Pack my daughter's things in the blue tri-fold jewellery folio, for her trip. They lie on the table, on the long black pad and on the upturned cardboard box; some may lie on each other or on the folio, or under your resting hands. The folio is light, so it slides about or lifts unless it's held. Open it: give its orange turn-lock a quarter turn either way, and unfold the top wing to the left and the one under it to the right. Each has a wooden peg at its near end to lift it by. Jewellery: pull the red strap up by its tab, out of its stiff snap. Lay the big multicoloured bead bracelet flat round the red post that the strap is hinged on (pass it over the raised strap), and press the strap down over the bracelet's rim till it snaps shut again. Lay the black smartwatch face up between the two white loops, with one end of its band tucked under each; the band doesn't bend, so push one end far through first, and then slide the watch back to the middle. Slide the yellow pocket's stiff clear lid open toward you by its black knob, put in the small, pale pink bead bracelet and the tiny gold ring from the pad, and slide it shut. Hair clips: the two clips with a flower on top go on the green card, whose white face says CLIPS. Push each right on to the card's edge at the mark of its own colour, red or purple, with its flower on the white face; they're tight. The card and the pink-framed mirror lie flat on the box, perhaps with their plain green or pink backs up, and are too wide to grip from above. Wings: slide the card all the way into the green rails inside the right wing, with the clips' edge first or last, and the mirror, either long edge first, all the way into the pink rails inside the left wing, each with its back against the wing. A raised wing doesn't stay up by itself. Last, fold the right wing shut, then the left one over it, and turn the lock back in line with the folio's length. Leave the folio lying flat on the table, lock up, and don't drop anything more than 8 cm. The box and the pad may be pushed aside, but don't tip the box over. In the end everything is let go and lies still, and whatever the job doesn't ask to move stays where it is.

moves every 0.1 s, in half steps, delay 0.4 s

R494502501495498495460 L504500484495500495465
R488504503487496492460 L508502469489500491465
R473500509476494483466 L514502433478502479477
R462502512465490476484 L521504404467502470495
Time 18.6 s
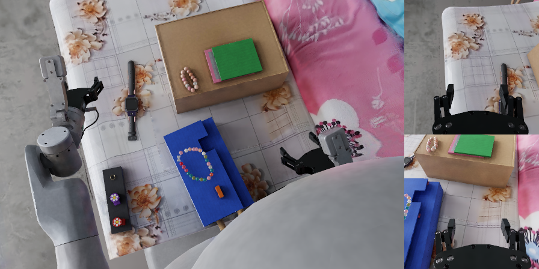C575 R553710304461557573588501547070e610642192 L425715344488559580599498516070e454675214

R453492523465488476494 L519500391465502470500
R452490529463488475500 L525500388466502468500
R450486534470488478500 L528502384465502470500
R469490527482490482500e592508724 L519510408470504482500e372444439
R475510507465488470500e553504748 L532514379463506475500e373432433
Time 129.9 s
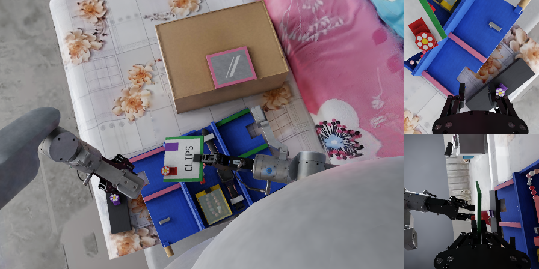C575 R495720297405526518526597500005e619659260 L454730284535592482443506418036e405619240

L466512480507550513500
L476526485505534509500
L485540490502518504500e508526501
L489542491500508504500e508530501
L496536496
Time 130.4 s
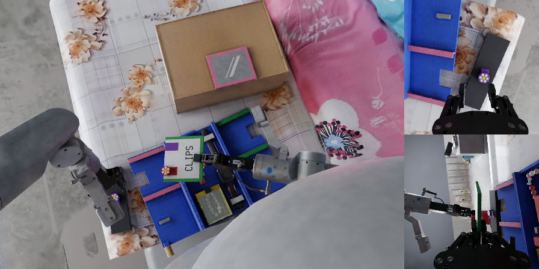C575 R495720297405526518526597500005e619659260 L445733279517596476413503451036e406618243

L496520500
L494508499
L494504501
L494502501
L494502501
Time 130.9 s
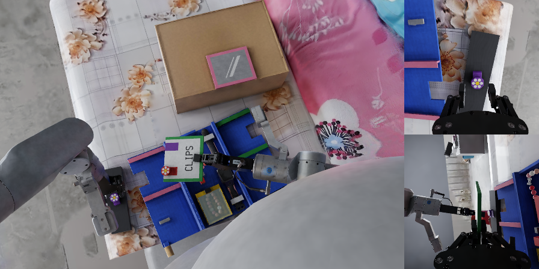C575 R495720297405526518526597500005e619659260 L443741277511596476407501463036e408622244

L494502501
L494502501
L494502501
L494502501
L494502499
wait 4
L500524500
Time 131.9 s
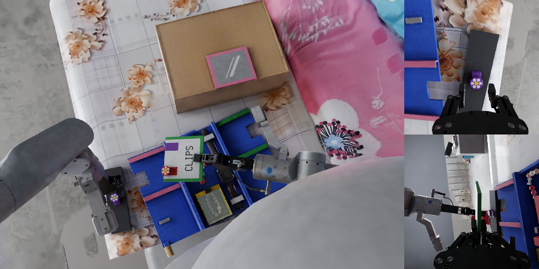C575 R495720297405526518526597500005e619659260 L443741277510597476407501463036e408623244

L500546500500498500500
L502540496
L501528494
L500514498498500500464
L500504498498500500464
L502500500500500500477
L502500498500500500480
L502500498500500500480
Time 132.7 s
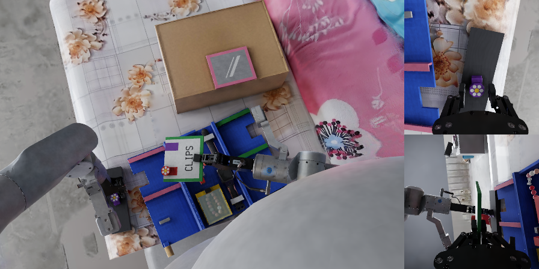C575 R495720297405526518526597500005e619659260 L443749277511597476408501462029e410627245

L500500498500500500480
L500484498
L500470498
L503448510500492498490
L508436519498484498490
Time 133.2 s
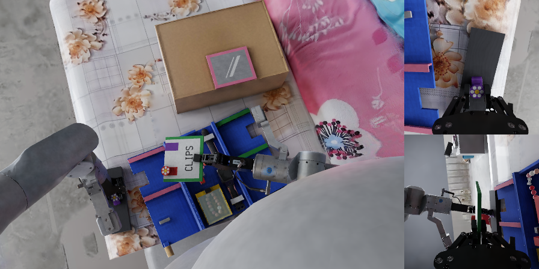C575 R495720297405526518526597500005e619659260 L443749277511596476408501462021e410626245

L518450538496470496490
L529470548497456492490
L528480550497452492490
L529482546495454491490
L529484546493454491490
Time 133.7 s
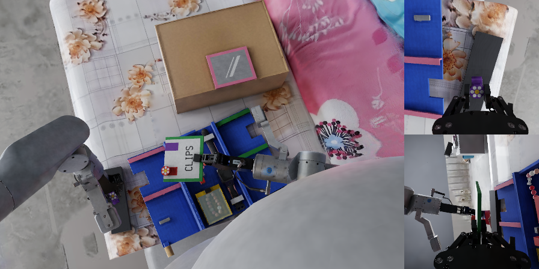C575 R495720297405526518526597500005e619659260 L445739278515596475412501453021e408622244

L529484546493452489490e504518496
L531482546493452489490e501518492
L531484542493452491490
L529484544495452491490
L531482544495452489490
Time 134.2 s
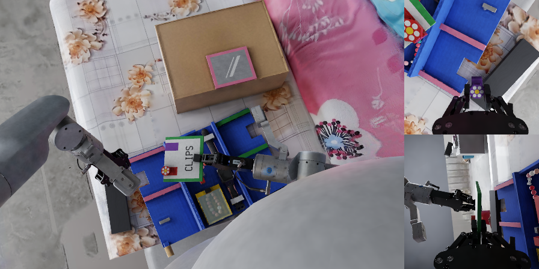C575 R495720297405526518526597500005e619659260 L452733290533592481441504419021e409623245

L532482540493456491490
L536482534495462491490
L552480522499478494490
L560482507498492496490
L540486501
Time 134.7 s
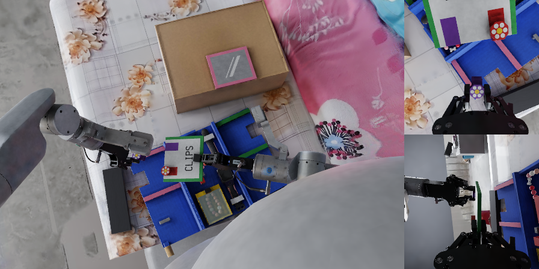C575 R495720297405526518526597500005e619659260 L460729302547588494484502401021e409626244

L516494500
hold
hold
hold
hold
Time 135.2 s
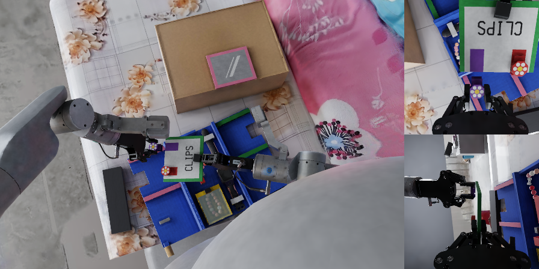C575 R495720297405526518526597500005e619659260 L470726305551586499498500400021e410627244

hold
L506496503
L510496501502502502490
L514494502
L514494502
L514494502
L516494500
L518494500
L522492503
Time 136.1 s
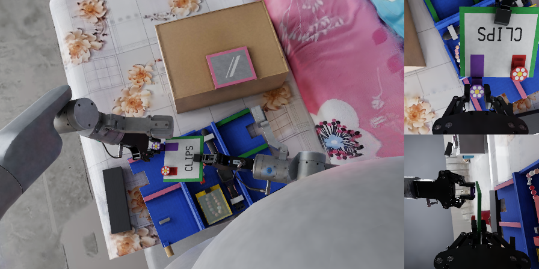C575 R495720297405526518526597500005e619659260 L472725306550586499498501400021e410627244

L522490503
L522490503
L522490503
L522490503
L516492502
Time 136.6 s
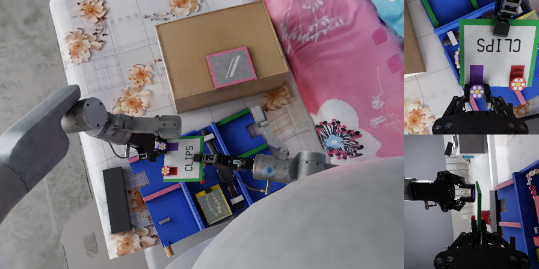C575 R495720297405526518526597500005e619659260 L477724305550587499498500400021e410627245

L514492502
L514492502
L512492501
L512492501
L512492501
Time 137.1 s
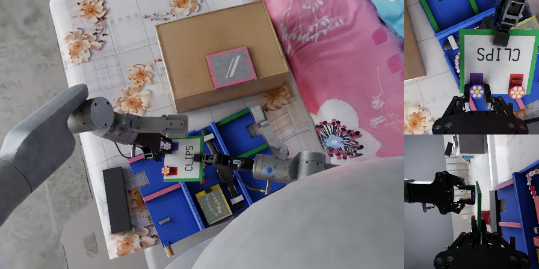C575 R495720297405526518526596500005e619659260 L479723305549587500499500400021e411627246

L512492501
L512492501
L512494501
L512494501
L512494501
L512494499
L512492499
L512492499
L512494499
L512494499500502496516
L512492499500502496516
L510494501500502498513
L494502499
L492502499
L492502501
L492502501
L478494501
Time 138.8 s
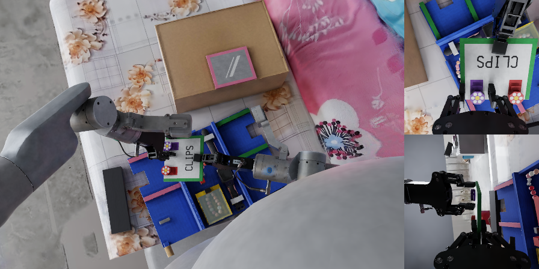C575 R495720297405526518526596500005e619659260 L481722306551586499497501400035e411627246

L466484502
L459468491497492488494
L460454481495486473494
R500494498506496501497 L459452469494480465500
R502488498512494503497 L470452462493476459500
R506474501525490509497 L473456457491476457500
R510468499535484512497 L475456457491476455500
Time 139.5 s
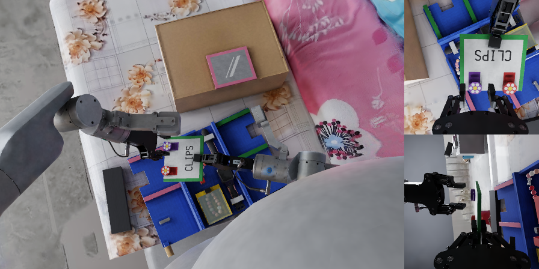C575 R495720297405526518526597500005e619659260 L476715304560580500501499400031e407625240

R512464499539482513497 L483462460491476455500
R514462502543482513497 L489468460491478457500
R514460500545482513497 L498474464489478456500
R514460502543482513497 L506478466489476456500
R512460501543480513497 L516484468489478456500
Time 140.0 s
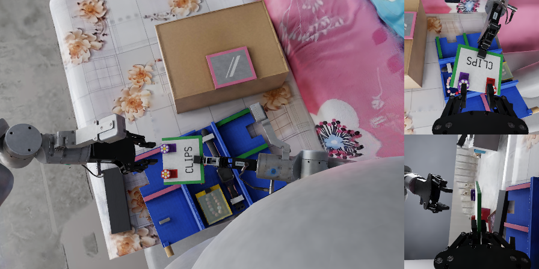C575 R495713295402515512517596522005e619658262 L473701296585552510518490402031e401625224

R512460501545480513497 L524486469489480456500
R512458501545482513497e499496510 L521492472492482465500
R512458501545482513497e499498508 L519496476493486471500e511528475
R512458501543482515497 L514496482494492481500
R510458501541482515497 L510502487495494487500
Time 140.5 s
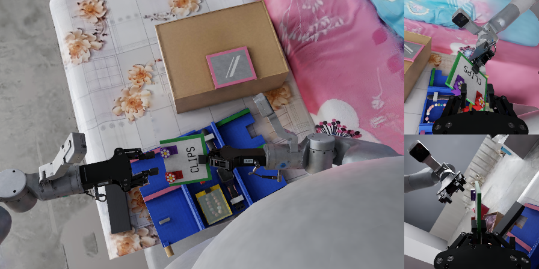C575 R498701293400498494495577563005e620655267 L476691289595509529530471409031e400630214

R507464505535486512497 L501502494499498494500
R507472505529488509497 L499506494
R507482505519492506497 L496504500
R505488507512496503497 L496504498
R505496505506498501497 L496504498
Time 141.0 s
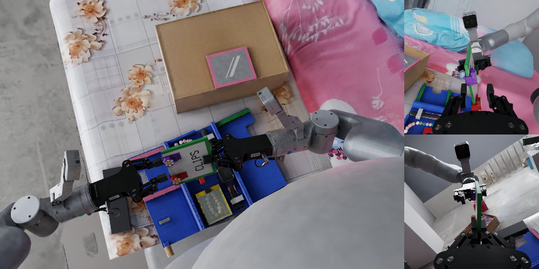C575 R500691291403491476475550583005e619654270 L480689285593494536531463413031e402635210

R504498504 L496504498
R504500504 L496504498
R504500504 L496504498
R504500504 L498504498
R504500504
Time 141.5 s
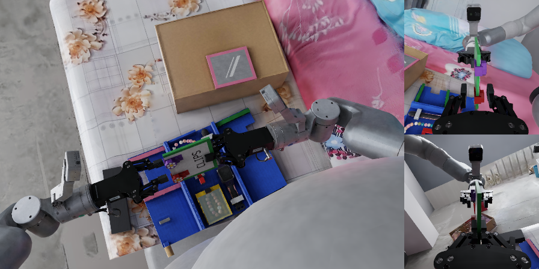C575 R500688291405491470469538587005e619653272 L480689285593494536531463412031e402635210

R504500504
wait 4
L510502503
L521500507
L531496508498500500500
L533496508
L531496510
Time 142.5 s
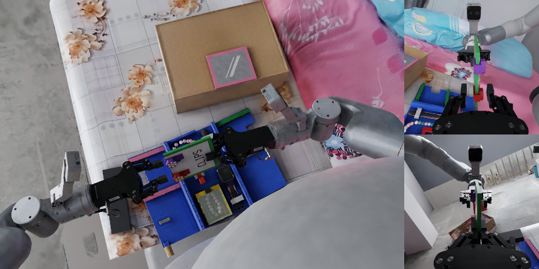C575 R501688292405491470469538587005e619653272 L480690285593495536532463413031e402635211

L531496510
L520494504500500498470
L508494501500500498470
L502498500500500500483
hold
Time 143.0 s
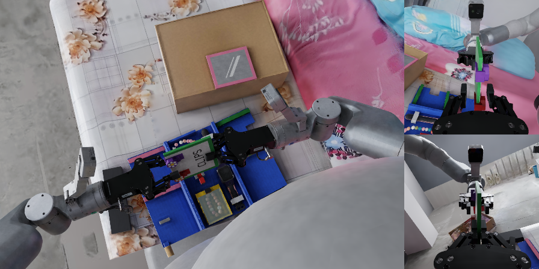C575 R501688292405491470469538587005e619653272 L487690288593496537532462413031e403637212

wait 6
R500500500500500500519
R500500500500500500519
R498500498500500500514
hold
hold
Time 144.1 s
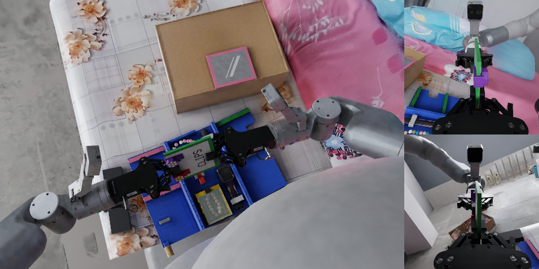C575 R501688292405491470469538587006e619653272 L488690288593495537532462413004e403637213

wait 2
R517502506
R535504510
R566516520497504492515
R586524520496508483515
R584538508490514467510 L500500502505504505496
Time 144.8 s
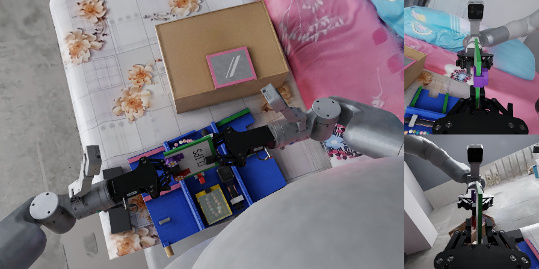C575 R502688292405490469468537587021e621651272 L488690288593495537532462413005e403637213

R569548492483518454500 L500500502511506509496
R567548482484516450500 L495500509522512519496
R567548480484516450500 L492502513531518528496
R565548481482518452500 L490498519536520532496
R565548479482518452500 L492496519538520533496
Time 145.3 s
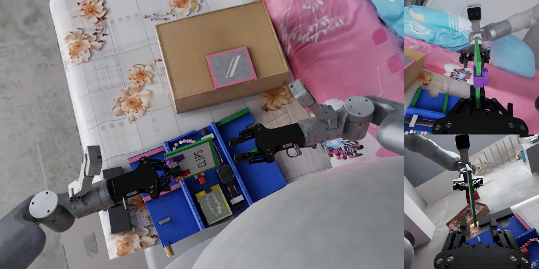C575 R518694296403506478483546587035e630642270 L488690287594496535531465412005e403636213

R563548479482516450500 L491496521538520533496
R559548479482516450500 L494496519538520533496
R555548476484518452500 L494496519538522533496
R551550474484518452500 L494496517538522533496
R548550471484518452500 L496496520538520533496
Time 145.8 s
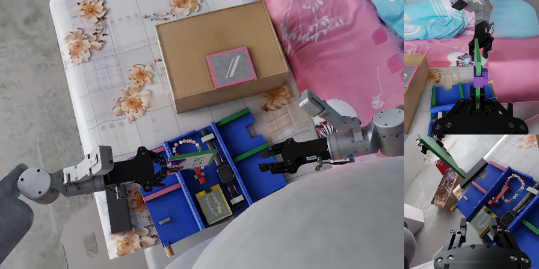C575 R534707292413548490523559578036e641624267 L486691289597515519519500402005e402633217

R544550471484516452500 L498498518538522533496e499494506
R538550468481516454500 L498500520538522533496e500496504
R530550471483518456500 L502500518537520530496
R529550473485518454500e477576491 L502502516537522530496
R529550473485518454500e467586488 L502502518538522533496
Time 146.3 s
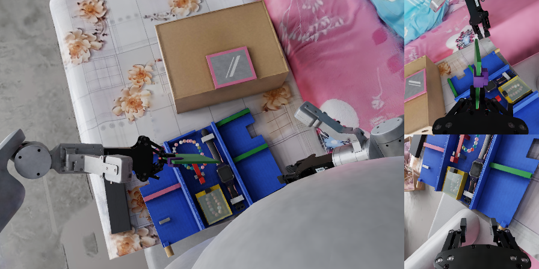C575 R551723285447585492566547559036e642620266 L484693293589545508488540409005e401628221

R509558475487512472500 L504502519538522533496
R494564483491506487500 L506502517537522530496
R493552489497502494500 L506502519537522530496
R491534495 L508504517537522530496
R494516497 L508502515531518526496
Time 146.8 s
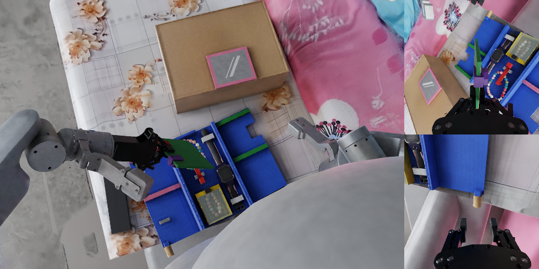C575 R560737279482597485588522542036e637634265 L483696297573568511455559432005e401627223

R496506498 L509502509526516521496
L505502505516512514496
L506500501509506507496
L504500502505502505496
L504500498
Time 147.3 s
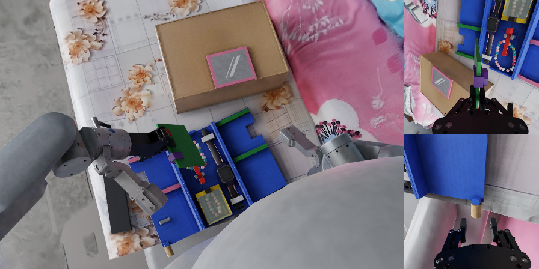C575 R559745278485598484589520542036e633642264 L483698301555581523429559461005e401626225

hold
hold
hold
R496516500
R492532497
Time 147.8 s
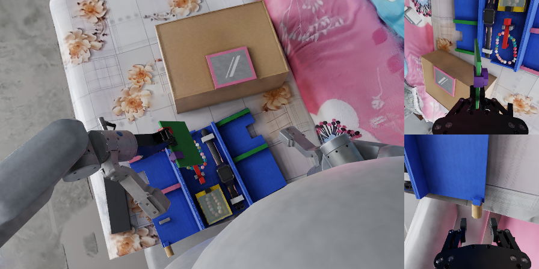C575 R559745277485598484589520541036e632643264 L484698301552582525426558466005e401626225

R491538493498502500500
R491540495
R494524497500502500465
R498506498500502500465
R500500498500500500478
R500500498500500500485
R502500498500500500485
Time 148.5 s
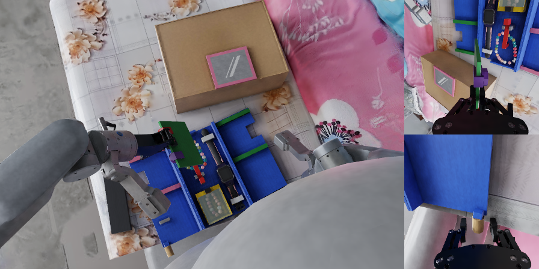C575 R557753277485598484589520540023e630647264 L484698301552582525426558466005e401626225

R502500498500500500485
R502486498498500502490
R502470498497500506490
R500458498495500509490
R498452498495500511490
R489440495492500515490
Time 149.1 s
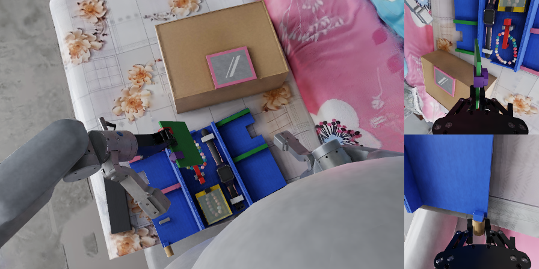C575 R557752277484597484589521540017e630646264 L484698301552582525426558466005e401626225

R479432489492500517490
R464432484491500521490
R452434478491500523490
R439444473489500523490
R431456470489498523490e493520487
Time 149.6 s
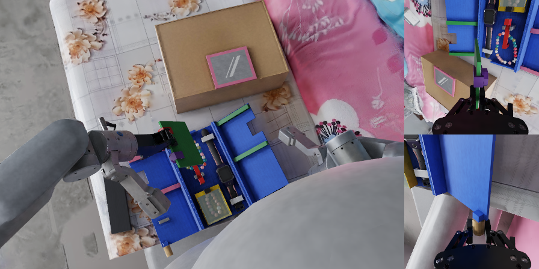C575 R553739275472593478586535538017e635640264 L484698301552582525426558466005e401626225

R427474467491498521490e484536484
R428486465491500521490
R439498471492500517490 L507512505
R451506474492500515490 L515522508
R458508479492500513490 L517528508498502500496
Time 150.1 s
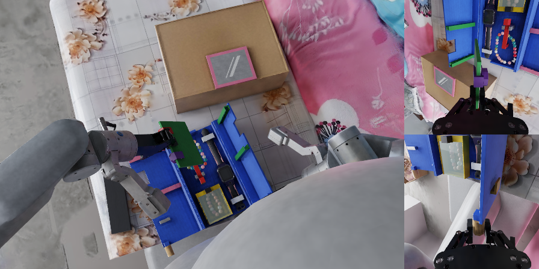C575 R539727269455584470577553535017e636638264 L484698301552582525426558466005e401626225

R468512482495502509490 L515528508
R483506490 L515528510
R495502495 L517528510
L509516505
L502506500
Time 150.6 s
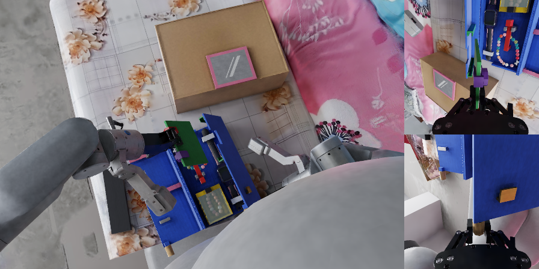C575 R525727263444575466569566532017e631646262 L487702303553582524426558466005e403628228

hold
hold
hold
hold
hold
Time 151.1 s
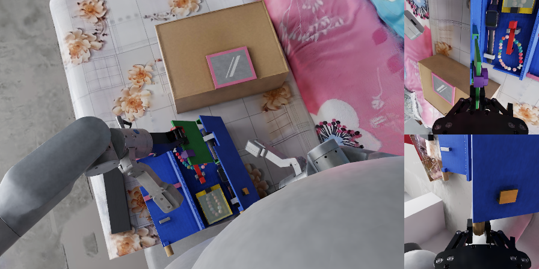C575 R524728262443574465568567531017e630648261 L490706304553582524426558466005e405631231

L502504502
L504508502
L508510503500502500496
L508510503
L509514505
L513518506
L516520504
L516520504
L515526506
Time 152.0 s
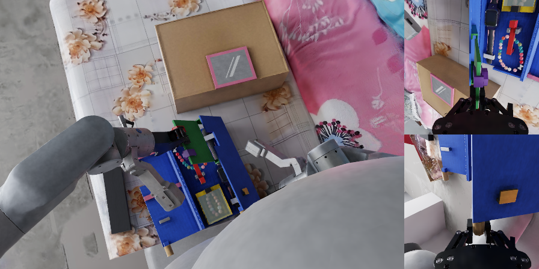C575 R524728262443574465568567531017e630648261 L491708305553582524425558467005e406632233

L517532508
L519534508
L519534506
L519534506
L519534508
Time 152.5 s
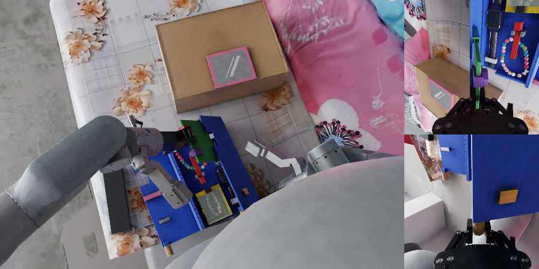C575 R524728262443574465568567531017e630648261 L495714307553581524426558467004e409635236

L519534508
L517532506
L517532506
L517532508
L511524505
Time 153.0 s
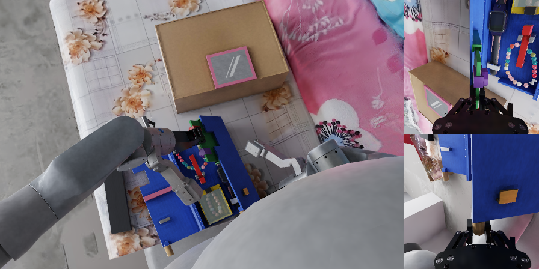C575 R524728262443574465568567530017e630648261 L500723310553581523426558467004e414640240

L508514503
L506512503
L506512503
L502508502
L500506500
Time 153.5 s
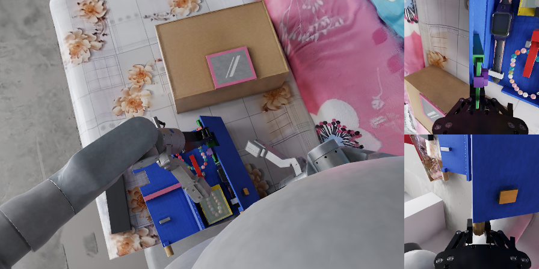C575 R524728262443574465568567531017e630648261 L504728311553581523426558467005e418643243

L498504500
L498504500
L498504500
L498504500
L498504500
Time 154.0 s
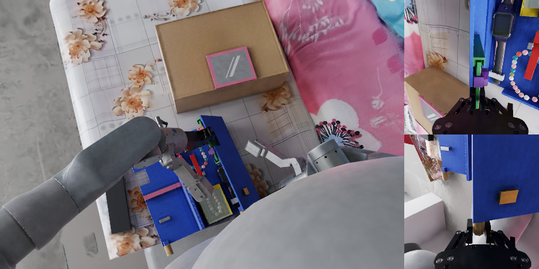C575 R524728262443574465568567530017e630648261 L505729312553581523426558467005e419644243

L498504500
L498504500
L498504500
L498504500
L498504500
L498504500
L498504500500500502514
L498504500500500502513
L498504498500500500510
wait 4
L488484497
L479468491498502500500
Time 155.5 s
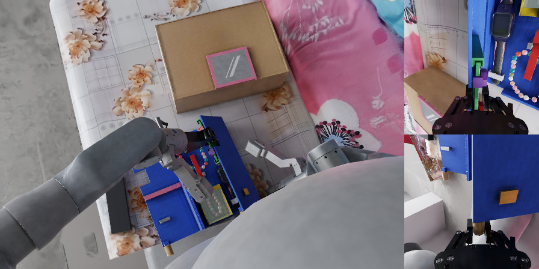C575 R524728262443574465568567531017e630648261 L505730311553581523425558467016e419643243

L474456495
L474452499
R490504497 L481468494498494500519
R481508492500502498490 L487486492494488499519
R469518486503502494490 L484492480484474496512
R462526483503502494490 L478492467479462493500
R458540481503502494490 L474492461475456493500
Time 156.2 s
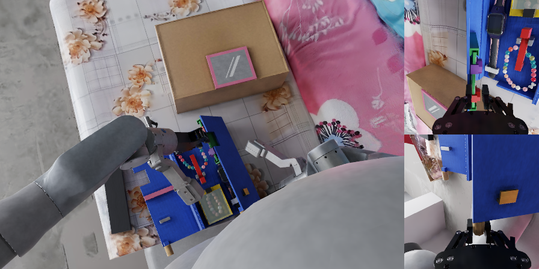C575 R524728262443574465568567531017e629648261 L500723309553582522425557466019e414640240

R458548483503500494490 L473492459473454493500
R467550486503500494490 L473490459475456493500
R475548491503500494490 L473492457473456493500
R484540496 L473492457473454493500
R490532499500500496490 L473492459475454493500
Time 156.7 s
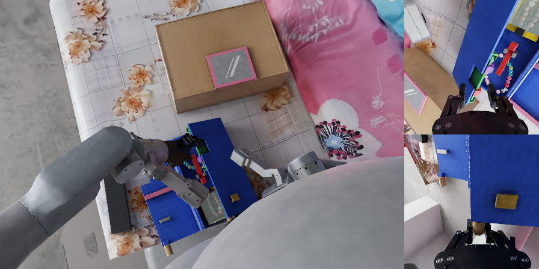C575 R515737257447578468572562531017e622656259 L493721301549584523447550431034e409639231

R494516501500500498516 L475492457473454493500
R498506502502502498516 L475494459473454493500
R498502502502502500513 L478496461474454495500e495506453
L479498459474454495500e497508453
R509486507 L485500454475454493500
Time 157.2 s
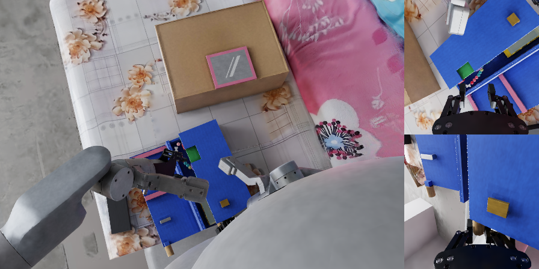C575 R511745256450580468574559532018e615662258 L486719290544587521486530406034e405638220

R521474511 L483504456476454495500
R536454540506494497469 L487506456474454495500
R543440563511486493469 L487508456474454495500
R530440606523476493482e507478547 L489508458476454495500
R521448627531468492500e486484565 L491510455474452495500
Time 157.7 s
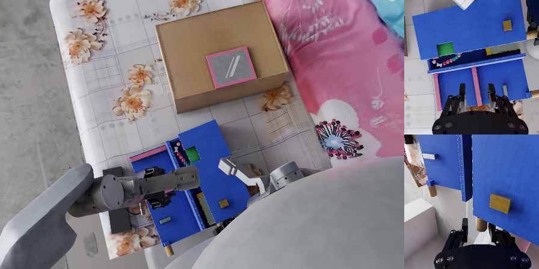C575 R513742256449580469574560532031e616660260 L480720279539590519530507405034e404639209

R512448638533468492500 L495512455474452497500
R514448639533468490500 L497516453476452497500
R510452638533468490500 L503516454476452495500
R504454635533466490500e475426612 L504520450474452495500e541534444
R500462637535464490500e469398625 L508520453476452495500e531522455
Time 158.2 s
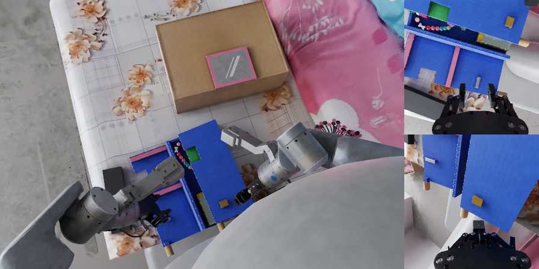C575 R521730276461588471568548555000e618654270 L476722269535593515566487426034e407642199

R505466650540462487500 L503522454476452497500
R495472646538462486500 L503520456476452497500
R484476639536460488500 L505522454474450497500e537518458
R480482637536460488500 L503524456474450497500e517502472
R478484636538460488500 L497524457476452499500
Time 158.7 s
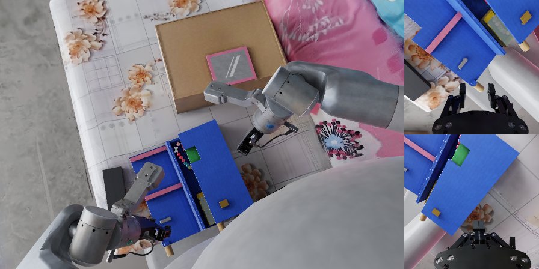C575 R524720311479597490544519588000e609638295 L475727257531595508592473471034e416649186

R478486636538460488500 L499522458476454499500
R478486634536460486500e428436534 L501522456476454499500e502490480
R478486632536460486500e429450524 L507536475484468498500e505500495
R478484632536460488500 L510552485492486501500
R484502601527472491500 L514544500496492500500
